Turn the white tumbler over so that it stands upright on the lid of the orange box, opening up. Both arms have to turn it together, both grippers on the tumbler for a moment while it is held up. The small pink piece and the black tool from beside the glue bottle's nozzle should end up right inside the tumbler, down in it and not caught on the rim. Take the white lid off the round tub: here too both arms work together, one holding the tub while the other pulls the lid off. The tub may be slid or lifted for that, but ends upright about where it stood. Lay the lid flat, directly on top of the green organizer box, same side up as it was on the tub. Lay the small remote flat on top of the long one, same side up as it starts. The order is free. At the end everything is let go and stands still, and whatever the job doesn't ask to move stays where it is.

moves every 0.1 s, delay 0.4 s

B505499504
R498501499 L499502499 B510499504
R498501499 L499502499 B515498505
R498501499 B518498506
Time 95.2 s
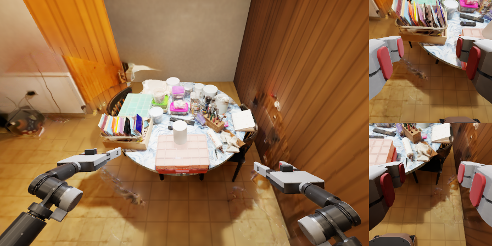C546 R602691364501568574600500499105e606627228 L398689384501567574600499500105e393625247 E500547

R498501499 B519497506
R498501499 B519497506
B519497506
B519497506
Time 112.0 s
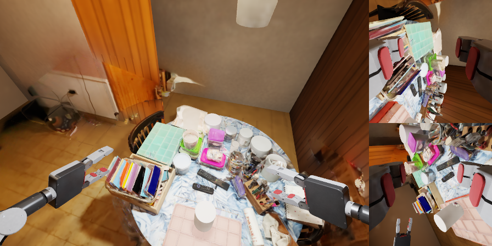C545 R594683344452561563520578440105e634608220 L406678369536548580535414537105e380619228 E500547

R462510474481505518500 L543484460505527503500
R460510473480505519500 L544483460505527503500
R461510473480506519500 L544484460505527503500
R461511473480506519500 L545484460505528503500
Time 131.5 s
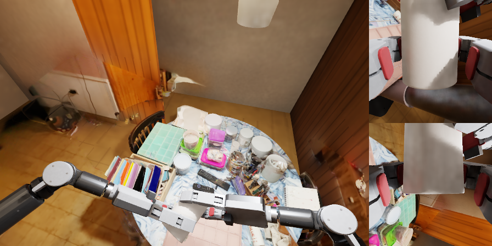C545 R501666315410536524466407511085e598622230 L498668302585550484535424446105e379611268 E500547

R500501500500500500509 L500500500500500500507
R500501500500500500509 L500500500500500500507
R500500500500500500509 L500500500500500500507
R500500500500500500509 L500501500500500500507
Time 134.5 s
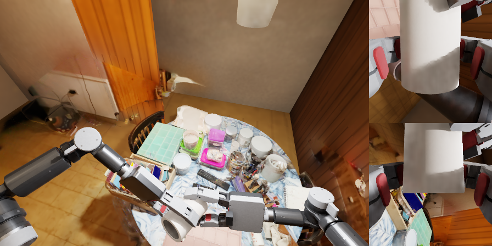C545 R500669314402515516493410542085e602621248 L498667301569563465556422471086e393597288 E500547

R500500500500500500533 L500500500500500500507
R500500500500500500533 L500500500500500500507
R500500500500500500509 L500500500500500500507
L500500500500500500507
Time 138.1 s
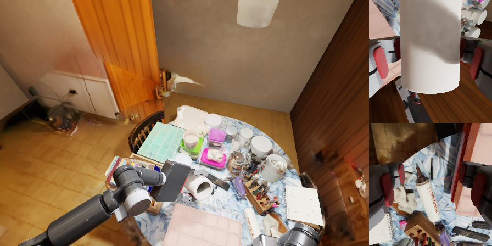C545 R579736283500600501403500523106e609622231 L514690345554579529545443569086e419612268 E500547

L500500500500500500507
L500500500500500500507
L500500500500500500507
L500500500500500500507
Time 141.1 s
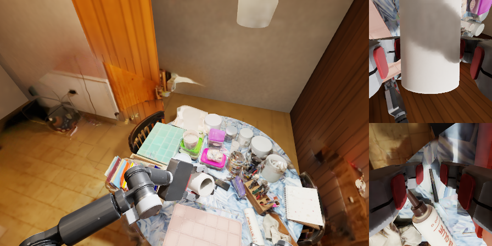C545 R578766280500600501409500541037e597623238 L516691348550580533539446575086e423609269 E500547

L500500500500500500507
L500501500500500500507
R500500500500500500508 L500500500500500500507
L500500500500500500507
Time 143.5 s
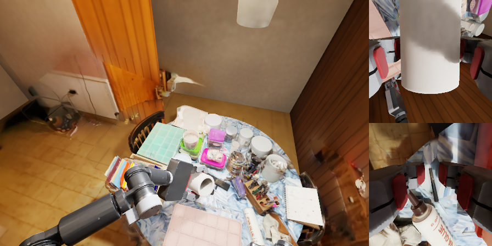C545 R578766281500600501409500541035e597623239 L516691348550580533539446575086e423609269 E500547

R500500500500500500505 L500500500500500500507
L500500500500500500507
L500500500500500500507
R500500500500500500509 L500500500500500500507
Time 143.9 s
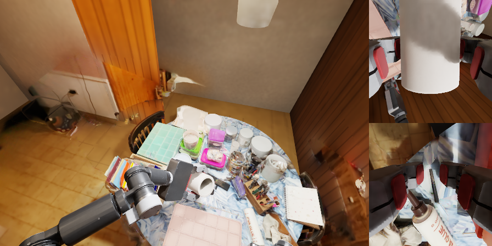C545 R578766280500600501409500541037e597623238 L516691348550580533539446575086e423609269 E500547

L500500500500500500507
L500500500500500500507
R500500500500500500508 L500500500500500500507
L500500500500500500507
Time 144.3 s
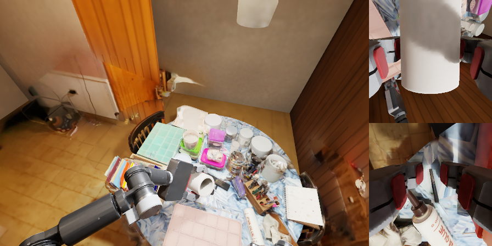C545 R578766280500600501409500541036e597623238 L516691348550580533539446575086e423609269 E500547

L500500500500500500507
R500500500500500500505 L500501500500500500507
R500500500500500500505 L500500500500500500507
L500500500500500500507
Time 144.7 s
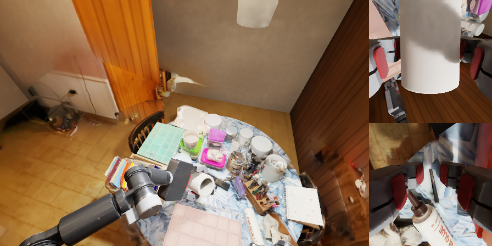C545 R578766280500600501409500541032e597623238 L516691348550580533539446575086e423609269 E500547

L500500500500500500507
R500500500500500500508 L500500500500500500507
L500500500500500500507
L500500500500500500507
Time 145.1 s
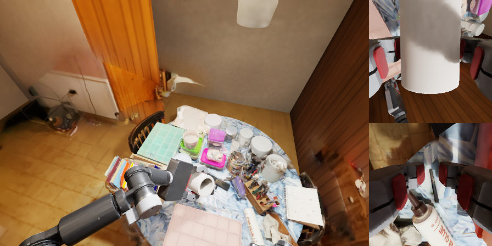C545 R578766280500600501409500541030e597623238 L516691348550580533539446575086e423609269 E500547

R500500500500500500505 L500500500500500500507
R500500500500500500506 L500500500500500500507
L500500500500500500507
L500500500500500500507
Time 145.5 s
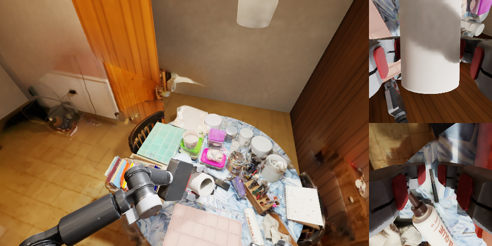C545 R578766280500600501409500541031e597623238 L516691348550580533539446575086e423609269 E500547

R500500500500500500506 L500500500500500500507
L500500500500500500507
L500500500500500500507
R500500500500500500506 L500500500500500500507
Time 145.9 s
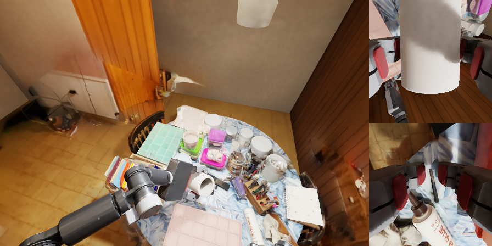C545 R578766280500600501409500541034e597623238 L516691348550580533539446575086e423609269 E500547

R500501500500500500506 L500500500500500500507
L500500500500500500507
L500500500500500500507
R500500500500500500508 L500500500500500500507
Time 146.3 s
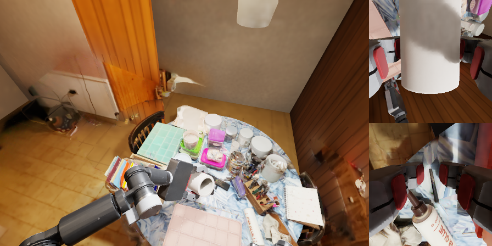C545 R578766280500600501409500541036e597623238 L516691348550580533539446575086e423609269 E500547

L500500500500500500507
L500500500500500500507
L500501500500500500507
R500500500500500500506 L500500500500500500507
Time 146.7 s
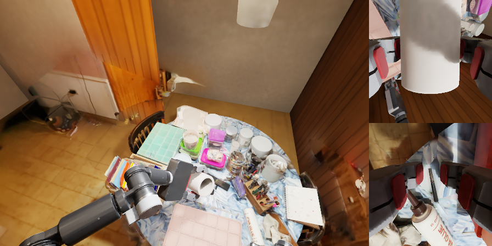C545 R577766280500600501409500541037e597623238 L516691348550580533539446575086e423609269 E500547

L500500500500500500507
L501500500500500500507
R500500500500500500508 L500500500500500500507
L500500500500500500507
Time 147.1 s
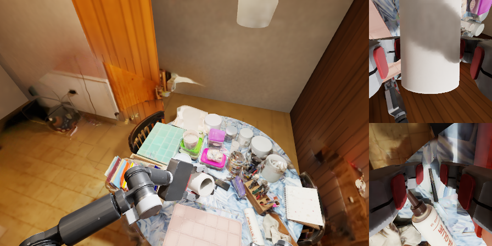C545 R577766280500600501409500541035e597623238 L516691348550580533539446575086e423609269 E500547

L500500500500500500507
R500500500500500500506 L500500500500500500507
R500500500500500500505 L500500500500500500507
L500500500500500500507
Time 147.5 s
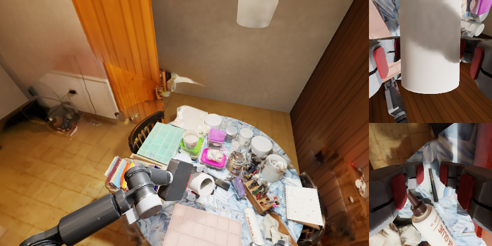C545 R577766280500600501409500541032e597623238 L516691348550580533539446575086e423609269 E500547

L500500500500500500507
R500500500500500500510 L500500500500500500507
L500500500500500500507
L500500500500500500507
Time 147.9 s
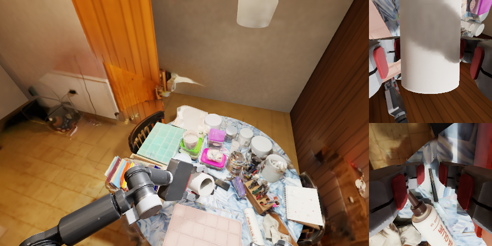C545 R577766280500600501409500541029e597623238 L516691348550580533539446575086e423609269 E500547

L500500500500500500507
R500500500500500500506 L500500500500500500507
L500500500500500500507
L500500500500500500507
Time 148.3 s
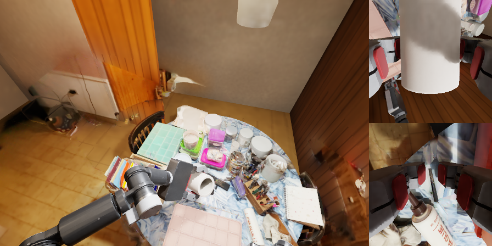C545 R577766280500600501409500541031e597623238 L516691348550580533539446575086e423609269 E500547

R500500500500500500508 L500500500500500500507
L500501500500500500507
L500500500500500500507
L500500500500500500507
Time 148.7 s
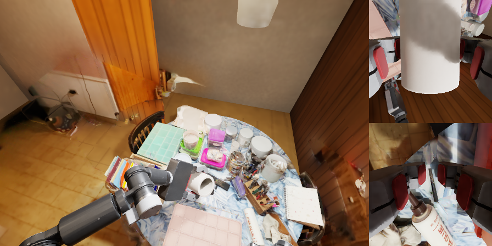C545 R577766280500600501409500541033e597623238 L516691348550580533539446575086e423609269 E500547

R500500500500500500508 L500500500500500500507
L500501500500500500507
L500500500500500500507
R500500500500500500505 L500500500500500500507
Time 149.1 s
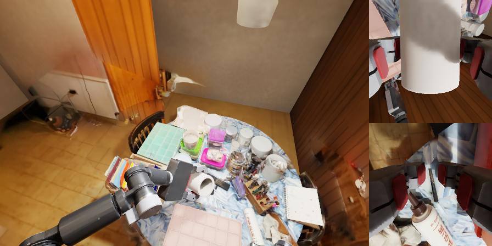C545 R577766280500600501409500541034e597623238 L516691348550580533539446575086e423609269 E500547

R500500500500500500506 L501500500500500500507
L500500500500500500507
L500500500500500500507
R500500500500500500510 L500500500500500500507
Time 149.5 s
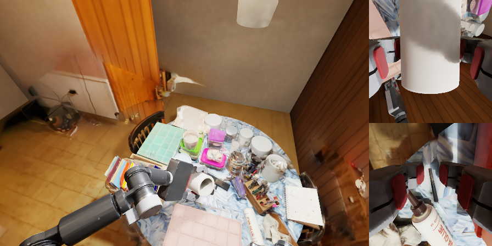C545 R577766280500600501409500541036e597623238 L516691348550580533539446575086e423609269 E500547

L500500500500500500507
L500500500500500500507
R499500500500500500508 L500500500500500500507
L500500500500500500507
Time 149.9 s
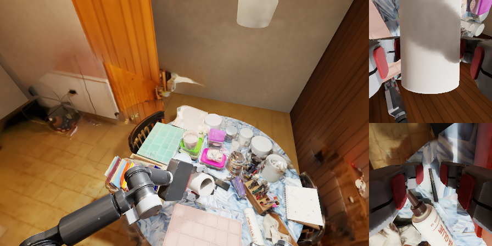C545 R577766280500600501409500541036e597623238 L516691348550580533539446575086e423609269 E500547

L500500500500500500507
L500500500500500500507
R500500500500500500506 L500500500500500500507
L500500500500500500507
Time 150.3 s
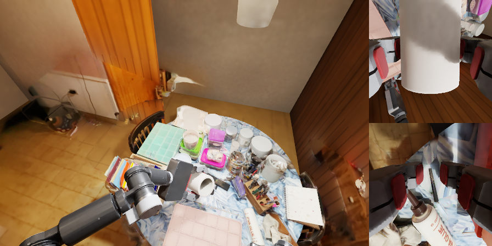C545 R577766280500600501409500541033e597623238 L516691348550580533539446575086e423609269 E500547

L500500500500500500507
R500500500500500500506 L500500500500500500507
L500500500500500500507
L500500500500500500507
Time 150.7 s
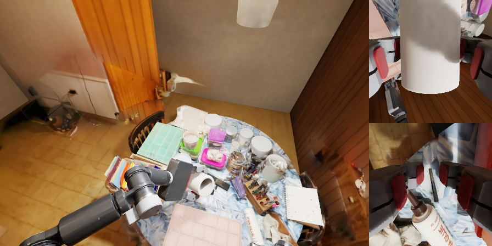C545 R577766280500600501409500541032e597623238 L516691348550580533539446575086e423609269 E500547

L500500500500500500507
R501500500500500500508 L500501500500500500507
L500500500500500500507
L500500500500500500507
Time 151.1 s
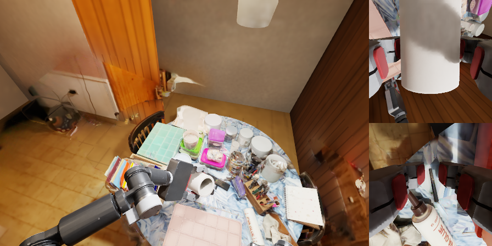C545 R577766280500600501409500541030e597623238 L516691348550580533539446575086e423609269 E500547

R500500500500500500506 L500500500500500500507
R500500500500500500506 L500500500500500500507
L500500500500500500507
L500500500500500500507
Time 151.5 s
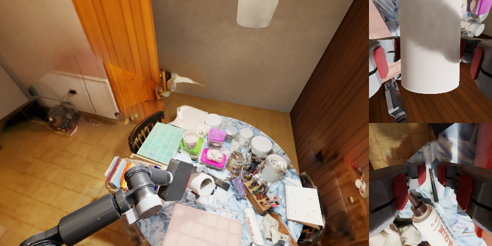C545 R577766280500600501409500541031e597623238 L516691348550580533539446575086e423609269 E500547

R500500500500500500509 L500500500500500500507
L500500500500500500507
L500500500500500500507
R500500500500500500505 L500500500500500500507
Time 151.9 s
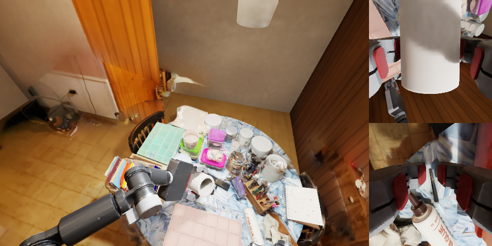C545 R578766280500600501409500541032e597623238 L516691348550580533539446575086e423609269 E500547

L500500500500500500507
L500500500500500500507
L500500500500500500507
R500500500500500500507 L500500500500500500507
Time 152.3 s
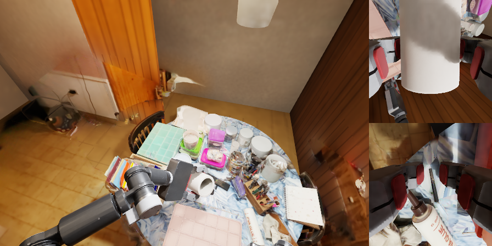C545 R578766280500600501409500541036e597623238 L516691348550580533539446575086e423609269 E500547

L500500500500500500507
L500500500500500500507
R500500500500500500505 L500500500500500500507
R500500500500500500507 L500500500500500500507
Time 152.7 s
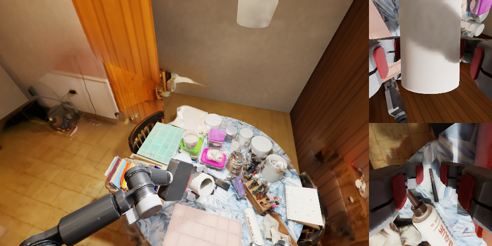C545 R578766280500600501409500541037e597623238 L516691348550580533539446575086e423609269 E500547

L500500500500500500507
R500501500500498500495 L500500500500500500507
R499502500500495500500 L500500500500500500507
R499502500499497500505 L500501500500500500507
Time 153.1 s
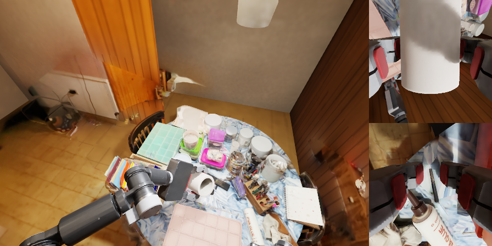C545 R578766280500600501409500541036e597623238 L516691348550580533539446575086e423609269 E500547

R500502500 L500501500500500500507
R500502501500500500496 L500500500500500500507
L500500500500500500507
R499501501501499500511 L500500500500500500507
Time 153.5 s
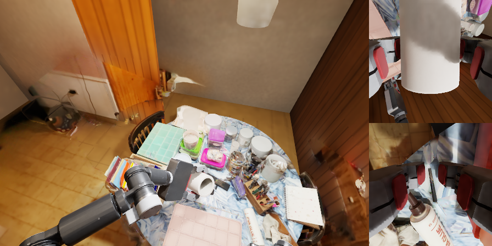C545 R577767281500600501408500538025e598623239 L516691348550580533539446575086e423609269 E500547

R500502500500499500505 L500500500500500500507
R500502499500500500492 L500500500500500500507
R500501501500500500493 L500500500500500500507
R500500500 L500500500500500500507
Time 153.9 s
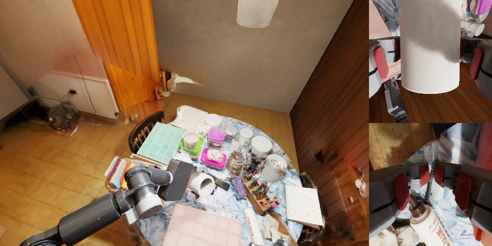C545 R577767281500600501407500538019e597623240 L516691348550580533539446575086e423609269 E500547

R500500500 L500500500500500500507
R498497499 L500500500500500500507
R499495499 L500500500500500500507
R499493499 L500500500500500500507
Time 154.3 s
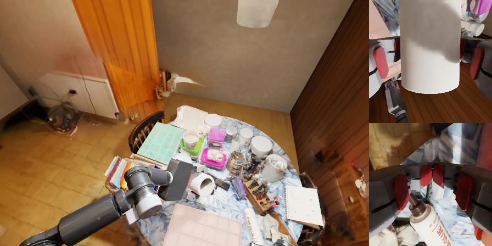C545 R578767281501600501407500538011e597623240 L516691348550580533539446575086e423609269 E500547

R500495500 L500500500500500500507
L500500500500500500507
L500500500500500500507
L500500500500500500507
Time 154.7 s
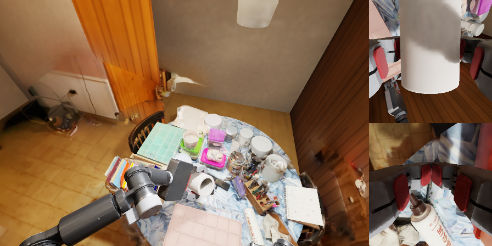C545 R578766280501600500408501538010e598623239 L516691348550580533539446575086e423609269 E500547

R500499501 L500500500500500500507
R500497500 L500500500500500500507
R500496499500501500523 L500500500500500500507
R500496500500502500523 L500500500500500500507
R501497501500504500507 L500500500500500500507
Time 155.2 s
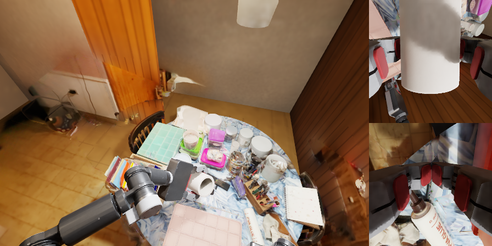C545 R578765281501600500408501538011e598623238 L516691348550580533539446575086e423609269 E500547

R501499501500507500500 L500500500500500500507
R501499501500508501500 L500500500500500500507
R501499501500508501505 L500501500500500500507
R501501501501505500506 L500500500500500500507
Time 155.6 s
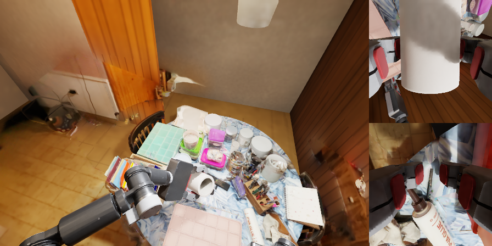C545 R578764280501600500408501540034e598623237 L516691348550580533539446575086e423609269 E500547

R501503500501503500500 L500500500500500500507
R500504499 L501500500500500500507
R500504500500501500508 L500500500500500500507
R500502501 L500500500500500500507
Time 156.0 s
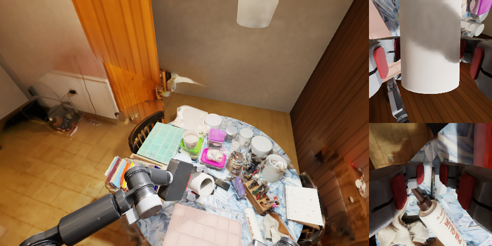C545 R579763281500600501413500549032e598623236 L516691348550580533539446575086e423609269 E500547

L500500500500500500507
R499500500500500500505 L500500500500500500507
R499500500500500500507 L500500500500500500507
L500500500500500500507
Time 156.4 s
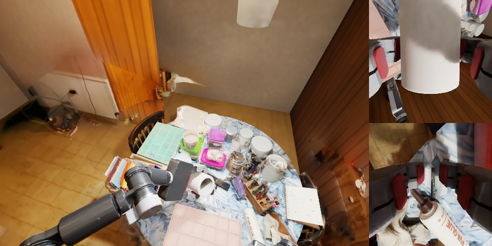C545 R579765281500600501414499552030e598623236 L516691348550580533538446575086e423609269 E500547

L500500500500500500507
R500500500500500500508 L500500500500500500507
L500500500500500500507
L500500500500500500507
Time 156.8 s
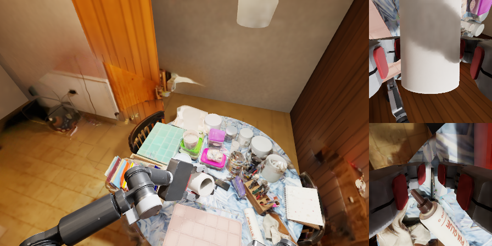C545 R579765281500600501414499552027e597623237 L516691348550580533538446575086e423609269 E500547

R500500500500500500505 L500500500500500500507
R500500500500500500507 L500500500500500500507
L500500500500500500507
L500500500500500500507
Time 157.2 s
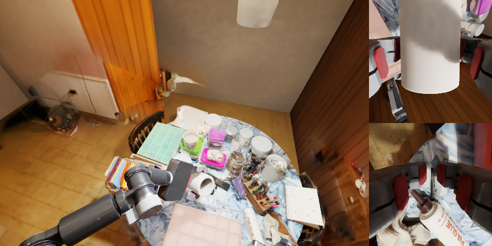C545 R579765281500600501414499552027e597623237 L516691348550580533538446575086e423609269 E500547

L500500500500500500507
R500500500500500500505 L500500500500500500507
L500501500500500500507
L500500500500500500507
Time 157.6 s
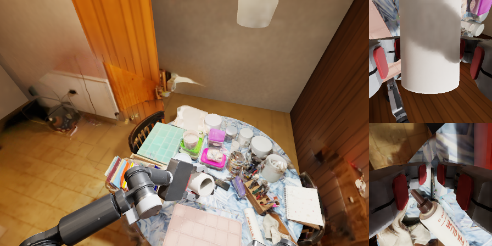C545 R579765281500600501414499552028e597623237 L516691348550580533538446575086e423609269 E500547

R500500500500500500508 L500500500500500500507
L500500500500500500507
L500500500500500500507
L500500500500500500507
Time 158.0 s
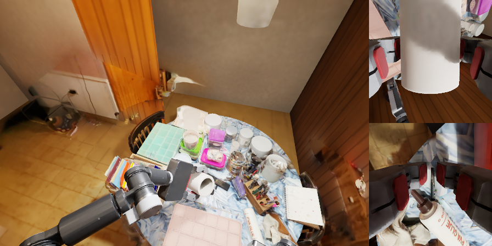C545 R579765281500600501414499552029e597623237 L516691348550580533538446575086e423609269 E500547

R500500500500500500506 L500500500500500500507
L500500500500500500507
L500500500500500500507
R500500500500500500507 L500500500500500500507
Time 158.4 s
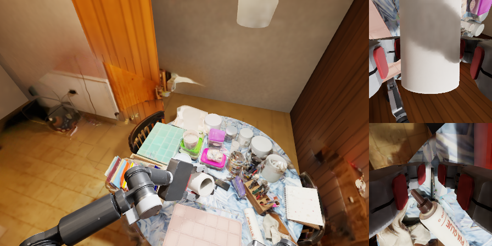C545 R579765281500600501414499552032e597623237 L516691348550580533538446575086e423609269 E500547

L500500500500500500507
L500500500500500500507
L500500500500500500507
R500500500500500500508 L500500500500500500507
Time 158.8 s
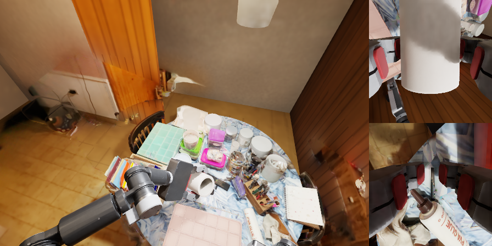C545 R579765281500600501414499552034e597623237 L516691348550580533538446575086e423609269 E500547

L500500500500500500507
L500501500500500500507
L500500500500500500507
R500500500500500500507 L500500500500500500507
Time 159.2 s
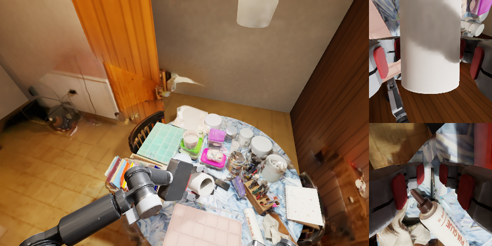C545 R579765281500600501414499552034e597623237 L516691348550580533538446575086e423609269 E500547

L500500500500500500507
L500500500500500500507
R500500500500500500505 L501500500500500500507
R500500500500500500507 L500500500500500500507
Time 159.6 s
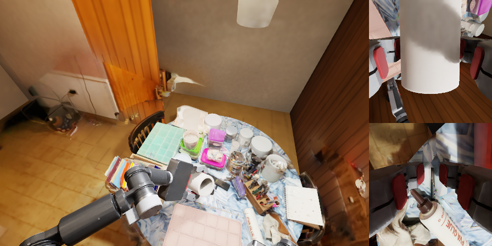C545 R579765281500600501414499552034e597623237 L516691348550580533538446575086e423609269 E500547

L500500500500500500507
L500500500500500500507
R500500500499500500507 L500501500500500500507
L500500500500500500507
